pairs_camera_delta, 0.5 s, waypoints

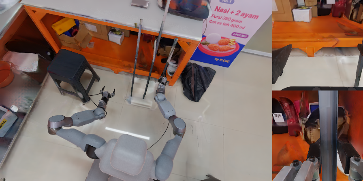R 281 -179 1574, 22 -85 48, 97 22 -5, 24. L -254 -32 1517, 21 -78 58, 97 22 -5, 99. Camera 1787, 5 -40 -91

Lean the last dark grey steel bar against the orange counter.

R: position x=+3 y=-3 z=+1 rotation rx=+0.2 ry=+0.1 rz=+0.3 grip=-24 | L: position x=+0 y=+0 z=+0 rotation rx=+0.0 ry=-0.1 rz=-0.1 grip=+1
